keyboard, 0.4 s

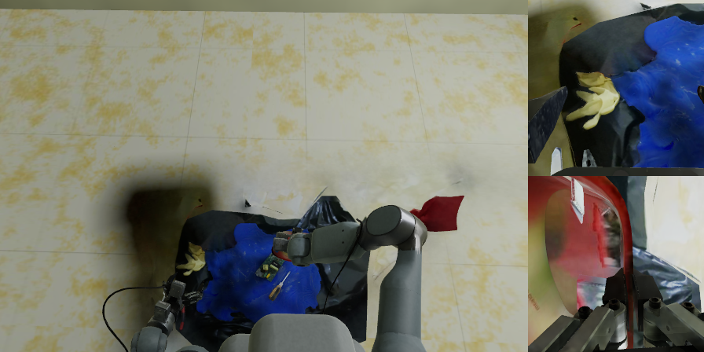R 103 1419 409, 1 90 44, 10 -43 89, 6. L -289 1347 235, 22 61 76, 95 2 -30, 101. Camera 1570, -1 90 43, 100 2 0

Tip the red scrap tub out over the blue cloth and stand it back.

R> d36 f26 w17 k13 e6 j1 x6
